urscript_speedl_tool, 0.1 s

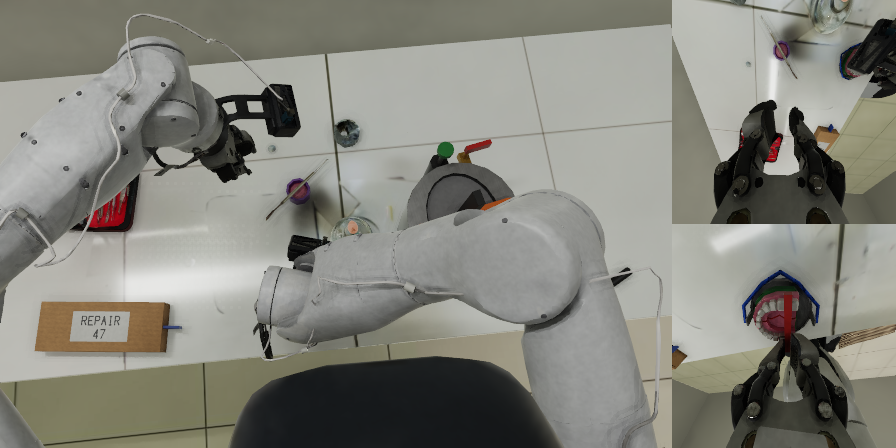R -46 940 79, 0 100 0, 99 0 -16, 7. L -146 768 300, 20 98 5, 24 0 -97, 15. Camera 993, 0 97 26, 100 0 0

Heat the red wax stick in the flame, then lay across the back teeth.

speedl(in_tool([-0.002, -0.003, 0.002, 0.00, 0.00, 0.00]), a=5) # right
rq_move(254) # right
speedl(in_tool([0.000, 0.000, 0.000, 0.00, 0.00, 0.00]), a=5) # left
rq_move(221) # left
